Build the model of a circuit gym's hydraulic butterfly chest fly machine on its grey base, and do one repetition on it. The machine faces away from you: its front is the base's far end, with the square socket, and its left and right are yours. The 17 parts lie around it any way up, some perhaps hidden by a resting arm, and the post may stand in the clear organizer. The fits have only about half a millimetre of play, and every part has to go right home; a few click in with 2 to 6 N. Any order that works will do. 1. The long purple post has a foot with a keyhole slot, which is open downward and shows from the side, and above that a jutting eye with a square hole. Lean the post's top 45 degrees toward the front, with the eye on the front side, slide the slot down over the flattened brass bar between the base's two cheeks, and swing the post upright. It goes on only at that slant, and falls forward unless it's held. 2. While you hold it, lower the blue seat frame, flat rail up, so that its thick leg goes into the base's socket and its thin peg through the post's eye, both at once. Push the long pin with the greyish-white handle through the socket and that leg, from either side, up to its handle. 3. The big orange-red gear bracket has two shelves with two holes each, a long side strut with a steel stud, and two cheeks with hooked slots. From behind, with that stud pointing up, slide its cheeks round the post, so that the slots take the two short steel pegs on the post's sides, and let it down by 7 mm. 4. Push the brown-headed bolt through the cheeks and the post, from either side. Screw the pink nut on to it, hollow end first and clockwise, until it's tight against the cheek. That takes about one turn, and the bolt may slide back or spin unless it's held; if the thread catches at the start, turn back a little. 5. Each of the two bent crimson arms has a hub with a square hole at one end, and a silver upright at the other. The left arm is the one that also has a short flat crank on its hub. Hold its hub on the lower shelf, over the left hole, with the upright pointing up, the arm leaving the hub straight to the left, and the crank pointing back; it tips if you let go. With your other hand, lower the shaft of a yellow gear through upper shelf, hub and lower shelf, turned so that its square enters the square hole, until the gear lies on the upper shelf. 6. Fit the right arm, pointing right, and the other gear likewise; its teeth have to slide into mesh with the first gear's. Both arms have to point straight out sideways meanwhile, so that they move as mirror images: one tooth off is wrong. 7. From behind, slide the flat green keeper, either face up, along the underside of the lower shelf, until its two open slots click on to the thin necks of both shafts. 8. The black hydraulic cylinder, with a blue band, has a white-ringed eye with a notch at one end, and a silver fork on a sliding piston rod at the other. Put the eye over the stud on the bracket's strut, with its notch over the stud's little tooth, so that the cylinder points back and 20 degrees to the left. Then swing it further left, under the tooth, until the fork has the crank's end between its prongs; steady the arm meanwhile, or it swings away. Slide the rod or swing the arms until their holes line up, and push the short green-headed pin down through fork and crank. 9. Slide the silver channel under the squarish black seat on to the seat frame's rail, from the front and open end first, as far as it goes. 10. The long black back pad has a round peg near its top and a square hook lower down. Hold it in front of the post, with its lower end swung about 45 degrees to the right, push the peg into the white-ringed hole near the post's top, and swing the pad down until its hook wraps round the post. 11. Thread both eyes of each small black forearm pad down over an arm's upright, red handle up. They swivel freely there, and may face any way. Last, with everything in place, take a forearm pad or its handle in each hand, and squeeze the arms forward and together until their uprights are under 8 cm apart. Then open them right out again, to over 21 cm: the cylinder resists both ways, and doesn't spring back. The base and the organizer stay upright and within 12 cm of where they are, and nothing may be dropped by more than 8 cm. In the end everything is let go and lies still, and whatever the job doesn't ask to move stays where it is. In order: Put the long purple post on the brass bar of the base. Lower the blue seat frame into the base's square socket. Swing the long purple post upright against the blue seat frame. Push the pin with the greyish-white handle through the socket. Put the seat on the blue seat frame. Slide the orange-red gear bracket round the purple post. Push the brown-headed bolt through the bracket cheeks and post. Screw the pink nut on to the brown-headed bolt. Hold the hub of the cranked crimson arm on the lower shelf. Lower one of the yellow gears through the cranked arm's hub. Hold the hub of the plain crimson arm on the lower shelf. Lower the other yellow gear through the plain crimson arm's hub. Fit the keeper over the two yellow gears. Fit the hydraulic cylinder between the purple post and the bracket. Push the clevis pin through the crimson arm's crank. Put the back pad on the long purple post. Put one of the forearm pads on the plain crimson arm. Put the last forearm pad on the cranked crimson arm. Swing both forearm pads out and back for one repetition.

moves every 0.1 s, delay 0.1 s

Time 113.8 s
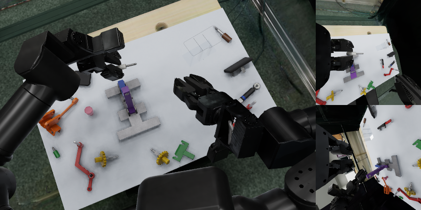C573 R513698327452554570412468465015e628666297 L469718345543588518520510403015e412660256

R482521500504505507500 L481524491495494505490
R479532495501504507500 L476530489494493505490
R488524496500502503500 L485520493497496503490
R490520500500503504500 L486519493497496503490
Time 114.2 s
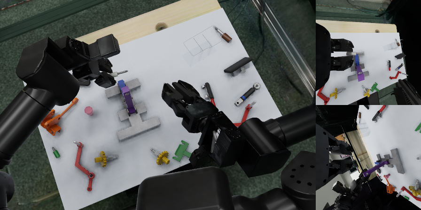C573 R506704327451545575414461467015e620680301 L462725342537591516527506404015e411661254

R486516505502505508500 L482524490496495504490
R484524503500506508500 L478531488495494505490
R490517502500504504500 L486521492496496504490
R492514503500503504500 L488521492497497503490
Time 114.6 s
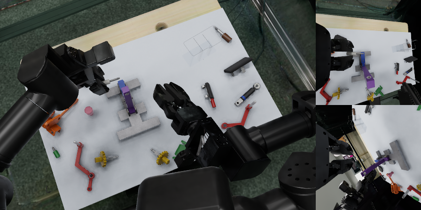C573 R499711328452538579416453472015e612693300 L454735338531594513534502406015e410664253

R491510507501505507500 L487524493497496503490
R491513506500504506500 L486527491496496503490
R493511505500503505500 L489521493497497503490
R496508503500503503500e494513492 L493514495499498502490
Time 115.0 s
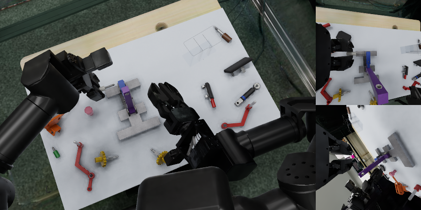C573 R496714331453533582420446476015e607700298 L449744336526596511538500408015e410666252

R496507504499503503500e494512492 L498512498
R496505506499503504500 L501513499
R497504507500503504500 L502512499
R497503505500502504500 L502510499
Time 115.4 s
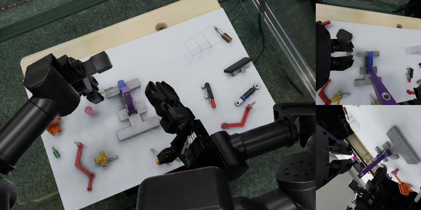C573 R494716333455531584422441480015e604704296 L448748335525596511540500408015e410668252

R497503504500502503500 L502508500
R498503503500502502500 L502508500
R498503503500502502500 L502508500
R499502503 L501506500
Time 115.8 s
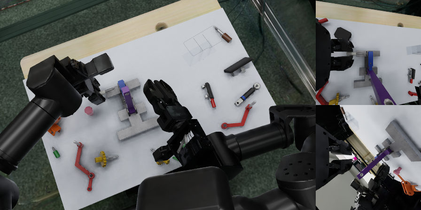C573 R493717334456529585424438482015e602706295 L449751335525596511540500408015e411669252

R499502503500501502500 L501504500
R499502503 L501503500
R499502501 L501503500
L500502500
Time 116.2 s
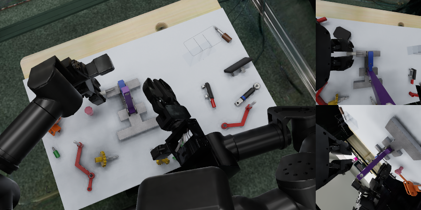C573 R492717336457527586425436483015e601708294 L449752335525596511540500408015e411670253

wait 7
L504501501
L507501502
L507501501500501499490
L505500502
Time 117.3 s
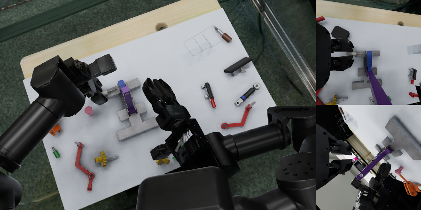C573 R492717336457527586425436483015e601708294 L451753336525596511539500408015e412670253

L505500502
L506499502
L506499502
L503498502
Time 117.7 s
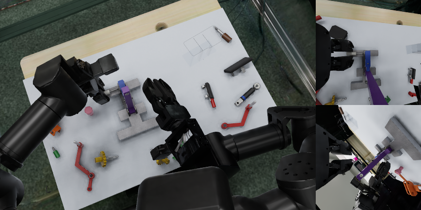C573 R492717336457527586425436483015e601708294 L452753336525596510539500408015e413671254

L503498501
L504498501
L504498501
L503498501
L503498501
L504498501
L504498501
L504498501
L504498501
L504498501
L503498501
L503498501
L502499500
L502499500
L502499500
hold
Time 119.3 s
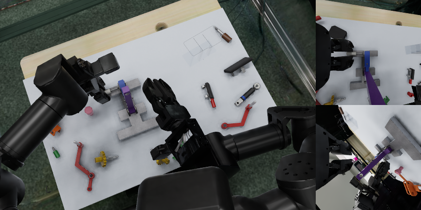C573 R492717336457527586425436483015e601708294 L453753337526596511539500408015e413671255

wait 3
L501500500
L503500501
L505500502
L506500502500501501490
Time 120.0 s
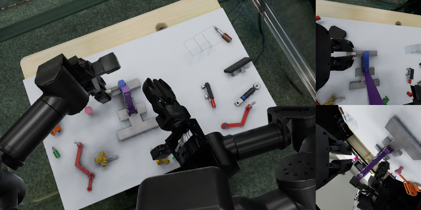C573 R492717336457527586425436483015e601708294 L454753337526596511539500408015e413671255

L503500501
hold
hold
hold
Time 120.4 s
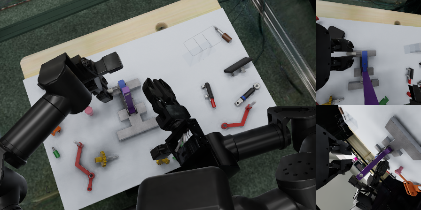C573 R492717336457527586425436483015e601708294 L455753338525596511538500408015e414671256

L504500501
L508500503500500501490
L507500502
L506500502
L506500502501500500490
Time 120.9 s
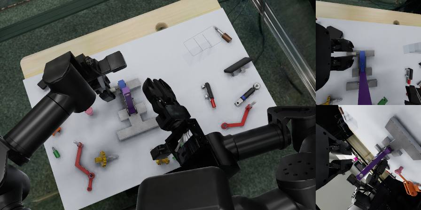C573 R492717336457527586425436483015e601708294 L457753338524596511538501408015e416671257

L508500503
L506500502
L505500501
L504500501
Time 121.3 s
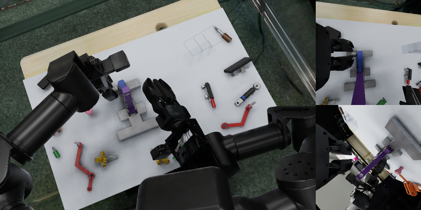C573 R492717336457527586425436483015e601708294 L459753339524596512538502407015e417671258

L504500501
L504500501
L503500501
L502500500
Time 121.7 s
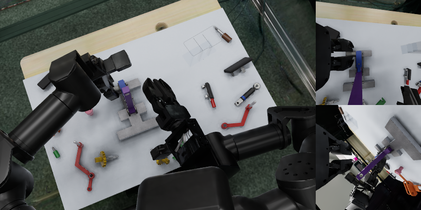C573 R492717336457527586425436483015e601708294 L460753340524596512538502407015e417671259

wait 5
L501500500500500500514
L500500500500500500511
L500499500500500500508
L498499501
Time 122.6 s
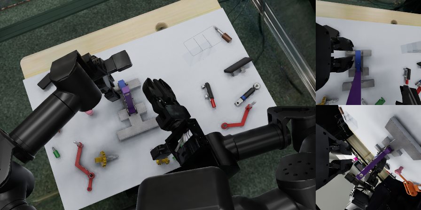C573 R492717336457527586425436483015e601708294 L461753339524596511538501407023e418671259

L497499501
L497499501
L497499501
L497499501
L497499501
L498499501
L498499501
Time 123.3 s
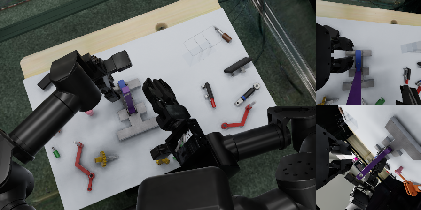C573 R492717336457527586425436483015e601708294 L461753339524596511538501407024e417671259

L498499501
hold
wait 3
R503495511499494501500 L498492500
R505490522499488500500 L496484499
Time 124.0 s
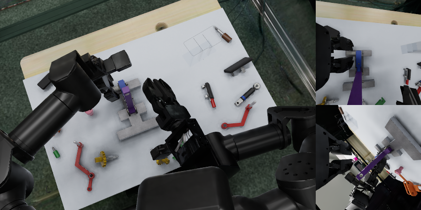C573 R492718336455528585425436482015e603706295 L460752339524596511538501408024e417671259

R509482528502487501500 L495479499
R507481527502487501500 L496479498
R508484525501488500500 L487483495498493501540
R507482524502488501500 L479486492496485501540
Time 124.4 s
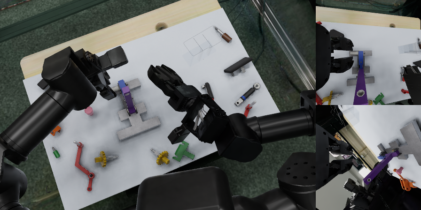C573 R494714346439529574431435468015e616690298 L458745338524597511540501408029e415667258

R505487516502493501500 L476487492496482501540
R504492510502498500500 L478487493496482501530
R500498502 L479488494496483501519
R501498502 L479489496497482501510
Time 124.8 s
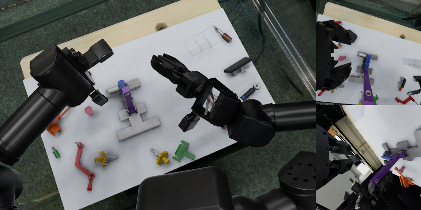C573 R496710351432527568435435461015e623681298 L448739335519598510562496421075e414665257

L479491497497482502500
L481493496497482501500
L483494497497482501500
L483494497497482501500
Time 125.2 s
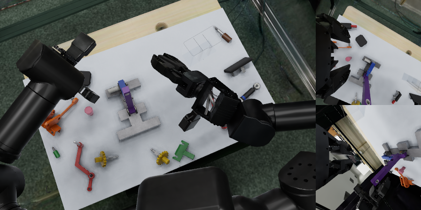C573 R496710352432527568435435461015e623681298 L439736333513599511581495441082e414664258

L482491499497482501500
L481493500497482502500
L483495500497482502500
L484496500497482502500
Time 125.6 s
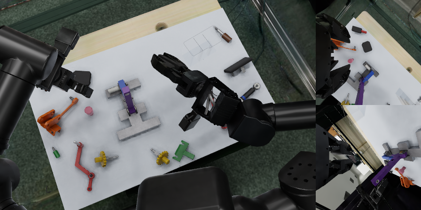C573 R496710352432527568435435461015e623680298 L431733332509599510593495464082e416655260

L484497500498482502500
L485499501498482502500
L487500501498481501500
L489501502498481501500
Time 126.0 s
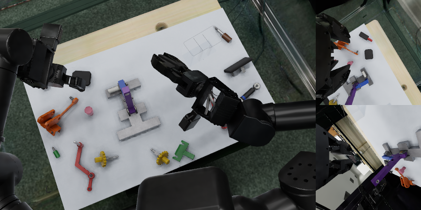C573 R496710352432527568435435461015e623680298 L425732333503600509600498491082e419652262

L491503503499481501500e503497502
L491504503499482502500e500496500
L485504501498482504500
L487504503499481502500
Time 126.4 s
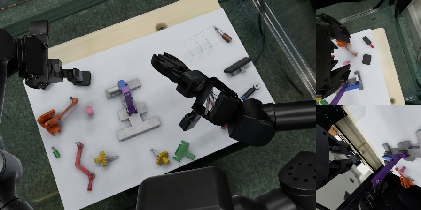C573 R496710352432527568435435461015e623680298 L421732335498600508598500518082e419652263

L491505504499482502500
L493507503499482502500
L497509504500482502500
L496509504500482502500
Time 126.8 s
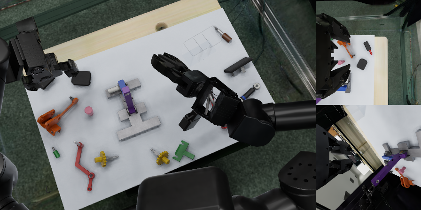C573 R496710352432527568435435461015e623680298 L418733337494600507591503541082e418653261

L499509504500483502500
L500509505500483502500
L502510505500483502500e496515496
L502510505501482503500e497517497
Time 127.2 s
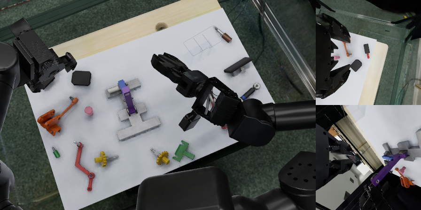C573 R496710352432527568435435461015e623680298 L416736340487599506575506566082e415656259

L507511507502482501500
L507511507502483502500
L508512507502483502500
L511512507502483502500
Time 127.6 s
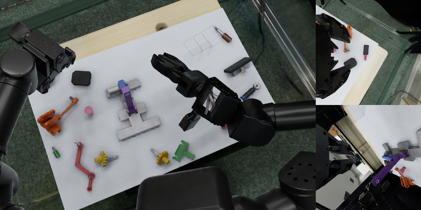C573 R496710352432527568435435461015e623680298 L417739344482598505553506584082e415661259

L512512507502483503500
L514513508502483503500
L515514507502484502500
L513512506502487502500e514515508
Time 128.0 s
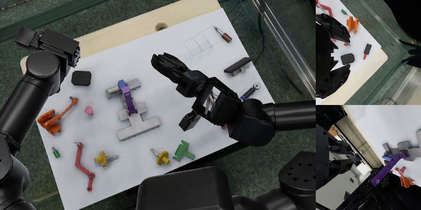C573 R496710352432527568435435461015e623680298 L420744348477597503529504596082e419664262

L510510504501490502500e512513507
L510509503501492500500
L508507502501493500500
L506505502501494501500
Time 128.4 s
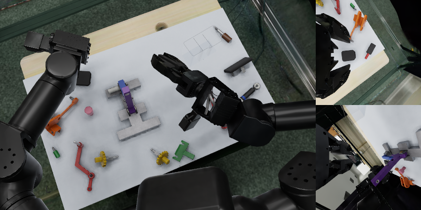C573 R496710352432527568435435461015e623680298 L424747349475597502516502599082e423668264

L506505501501495501500
L506506501500496501500
L506506501500496501500
L505505500500497501500
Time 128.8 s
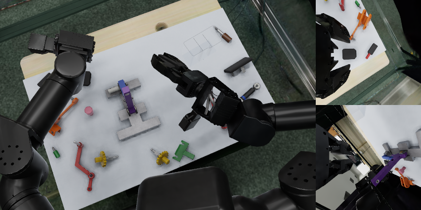C573 R496710352432527568435435461015e623680298 L426748351473596502508500600082e426670266

L503505499500497500500
L501503499
L501502499
L501502499
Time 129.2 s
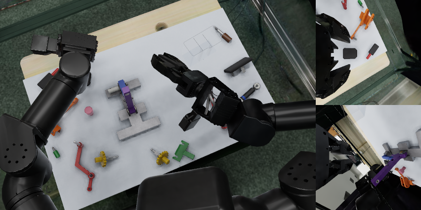C573 R496710352432527568435435461015e623680298 L427749351473596502505499600082e428671267

L502501499
L502501499
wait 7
L498509500500501500485
L497516500499501500485
L497518499499500500488
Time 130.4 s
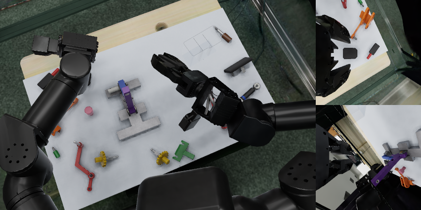C573 R496710352432527568435435461015e623680298 L427751351473596502505499600077e428671267

L497514500500500500494
L497511500
L496509499
L497508499
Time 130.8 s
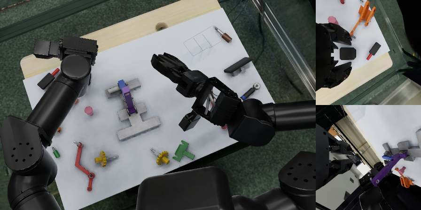C573 R496710352432527568435435461015e623680298 L426756351474596502505500600067e430674267

L497507500
L497507500
L497508500
L497506499
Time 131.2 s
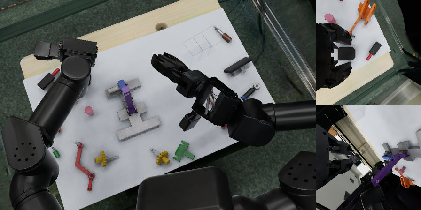C573 R496710352432527568435435461015e623680298 L425759351474596502505500600067e431675267

L499502499499500500460
L499500500500500500460
L498500500500500501460
L498500500500500501460
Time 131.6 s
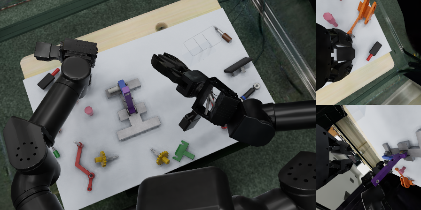C573 R496710352432527568435435461015e623680298 L425760351474596501505500600054e431675268

L498500500500500500460
L498500500500500500460
L498500500
L498500500
L498500500
L498500500
L498500500
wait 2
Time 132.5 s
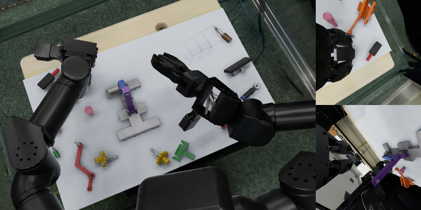C573 R496710352432527568435435461015e623680298 L425760351474596501505500600054e431675267

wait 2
L500483500
L500465500
L509469506501508499490
L519483508500516498490
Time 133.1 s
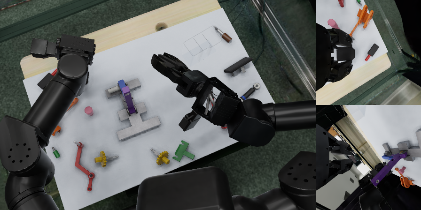C573 R496710352432527568435435461015e623680298 L425753351473596501507501600054e428672267

L524493505499519498490
L523492505500519498490
L522492505500519498490
L521492505500519499490
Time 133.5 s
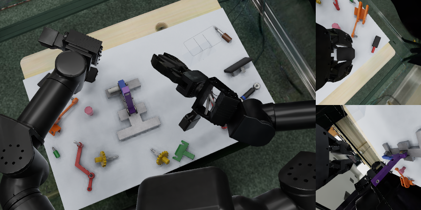C573 R496710352432527568435435461015e623680298 L434749353478597507533501594054e427669267

L522492505500519499490
L522492506500519499490
L522492506501519500490
L522492506501519500490
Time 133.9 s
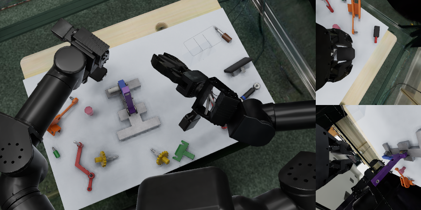C573 R496710352432527568435435461015e623680298 L443747355482598513558500581054e427666267

L522492505501519501490
L522492506501519501490
L522492506501519501490
L521492506502519501490
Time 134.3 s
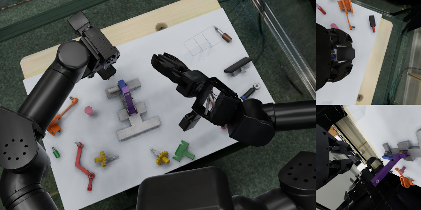C573 R496710352432527568435435461015e623680298 L452744357486597518579499562054e430664269

L520492505502518501490e509497505
L516493504501515502490e510499505
L516495504501511500490
L510501502501506500490
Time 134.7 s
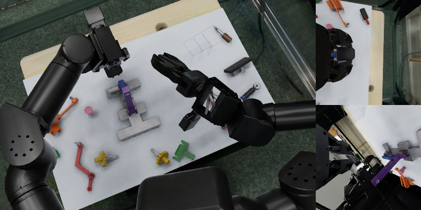C573 R496710352432527568435435461015e623680298 L458742359489597523591500542054e433662271

L504504500
L502507498
L502508498
L501508498
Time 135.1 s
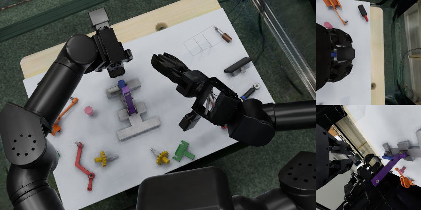C573 R496710352432527568435435461015e623680298 L460743359490597524592500538054e434663272

L502507498
L502505499
L502503500
L502502500
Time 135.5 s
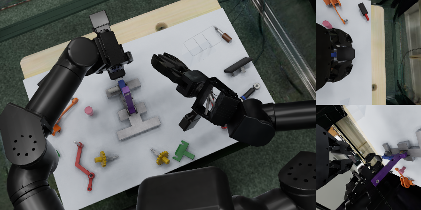C573 R496710352432527568435435461015e623680298 L460746358490597524592500538054e434664271

L502501500
L502500500
L502500500
L502500500
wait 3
L502500497
L504501495
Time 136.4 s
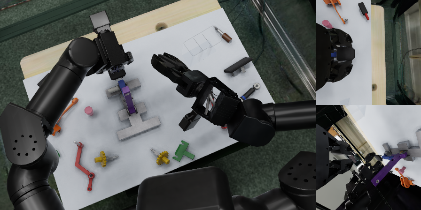C573 R496710352432527568435435461015e623680298 L461746358490597524592500538054e433664271

L502501495
L501500496
L501499496
L502499496
